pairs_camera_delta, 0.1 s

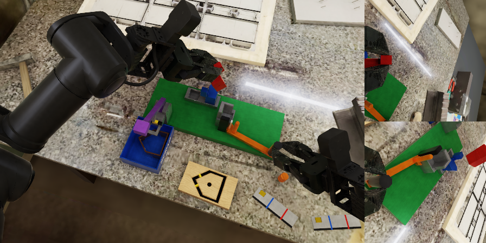R 255 72 744, -36 -29 88, 87 -45 21, 22. L 86 -135 705, 74 0 67, 35 85 -39, 16. Camera 796, 0 -43 -90

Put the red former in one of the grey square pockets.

R: position x=+0 y=+0 z=+0 rotation rx=+0.0 ry=+0.1 rz=+0.0 grip=-22 | L: position x=-16 y=-13 z=+3 rotation rx=+0.0 ry=-1.7 rz=-8.1 grip=-16
